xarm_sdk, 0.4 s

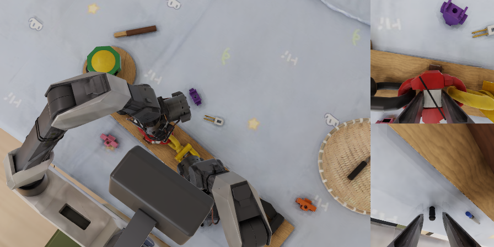R 141 -116 26, -40 -30 -86, 59 -81 1, 33. L 277 145 50, -1 -1 -100, 8 -100 0, 27. Camera 167 -38 1190, 15 11 -98, 58 -82 0
right.set_servo_cartesian([140.8, -115.7, 25.7, 179.5, 30.1, 35.9])
right.set_gripper_position(298)
left.set_servo_cartesian([276.9, 145.2, 49.9, 179.7, 0.5, 4.7])
left.set_gripper_position(240)

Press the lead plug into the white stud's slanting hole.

right.set_servo_cartesian([140.7, -115.8, 25.7, 179.6, 30.2, 35.8])
right.set_gripper_position(0)
left.set_servo_cartesian([276.8, 145.3, 49.9, 179.8, 0.5, 4.7])
left.set_gripper_position(0)
